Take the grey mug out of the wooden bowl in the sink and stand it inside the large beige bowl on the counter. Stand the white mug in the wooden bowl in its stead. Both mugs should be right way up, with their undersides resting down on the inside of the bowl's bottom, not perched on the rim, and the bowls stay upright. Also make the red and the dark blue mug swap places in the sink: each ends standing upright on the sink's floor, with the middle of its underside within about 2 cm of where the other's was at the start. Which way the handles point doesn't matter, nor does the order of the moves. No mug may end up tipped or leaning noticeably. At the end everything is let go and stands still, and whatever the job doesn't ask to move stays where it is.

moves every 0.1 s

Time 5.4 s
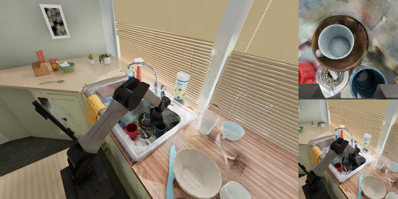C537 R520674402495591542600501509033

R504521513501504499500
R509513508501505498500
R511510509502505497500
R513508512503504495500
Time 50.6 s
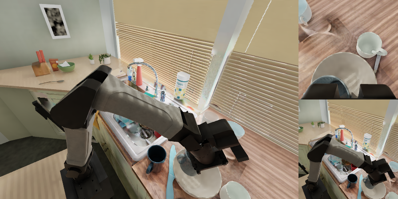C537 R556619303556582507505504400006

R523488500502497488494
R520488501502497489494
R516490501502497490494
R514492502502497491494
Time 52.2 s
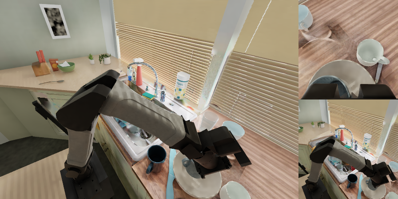C537 R562623303562578509507506400006

R502491500500499497494
R500492500
R499493500
R499493500
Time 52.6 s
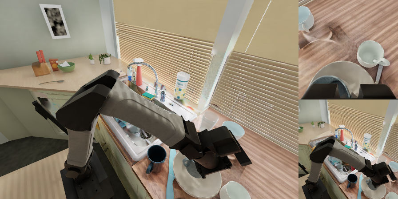C537 R563622303564577510508506401006

R500493500
R500495500
R500498500
hold
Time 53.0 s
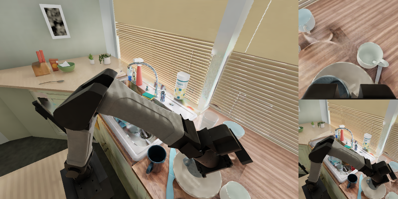C537 R563621303565576510508506401006

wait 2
R498511497
R497521494
R497529493
R498532493
R503530496
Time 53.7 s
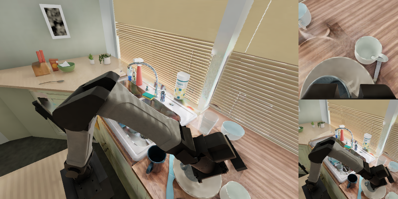C537 R560626301564576509507506400006

R506529499
R506526500
R503529500
R501531500
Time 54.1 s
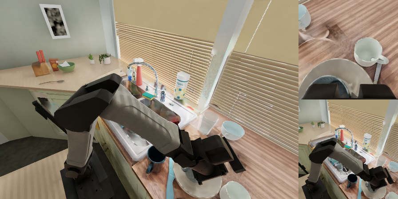C537 R562628301567574509508505400006

R500532500
R500531500501500503494
R499530500501500503494
R500529500501500503494
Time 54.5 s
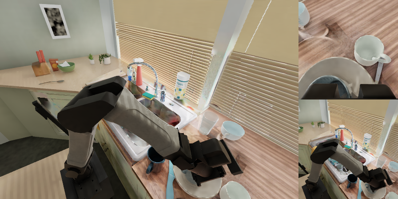C537 R562632301567574509508505400006

R500529500501500503494
R500528500501500503494
R498526500500500504494
R498524500500500504494
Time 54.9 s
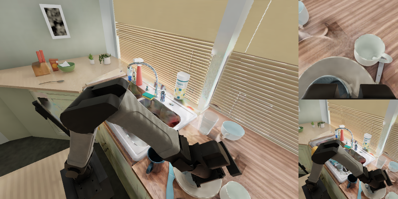C537 R562633301567574509508505400006

R498522500500500504494
R498522500501500504494
R498523500501501504494
R498523500501500504494
R497520500500500504494
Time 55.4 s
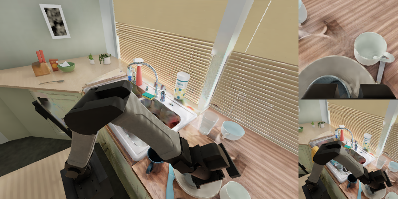C537 R562637300566575510508505400006

R497512500
R498506501
R498506501
R497506501
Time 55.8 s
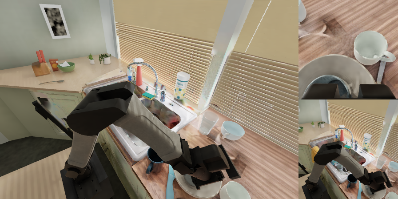C537 R563637300566575510508506401006

R497506501
R496506500
R496505500
R498503499
R499501499
R499501499500501502522
R499501499500501502522
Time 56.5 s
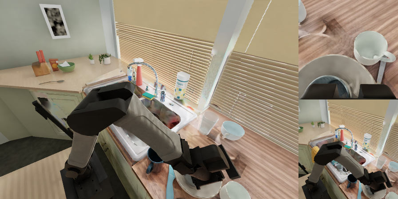C537 R563638300566575510508506401018

R499501500500501502520
R500497499
R501494499
R501494498
R502482499
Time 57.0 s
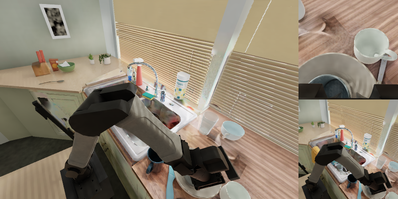C537 R562639300565576510508506401028

R502470499
R496451499
R488435499500500500500
R473439502499498501500
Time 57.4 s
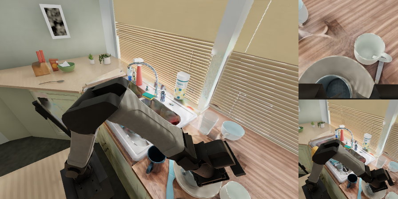C537 R562629300564576510508506401028

R463451505498495501500
R453470508498494504500
R444490510497491508500
R438502511497490511500
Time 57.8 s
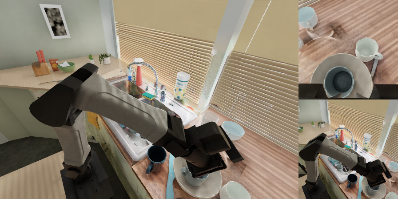C537 R554616301566575510510504401028

R437505513496488512500
R454502511497490508500
R456499512497489507500
R453500513497489506500
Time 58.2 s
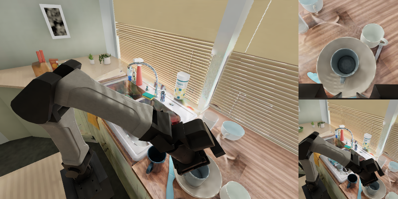C537 R540617303558581512518502402028

R446502514497488507500
R442502515497487508506
R447503513497488507506
R452504512497489507500
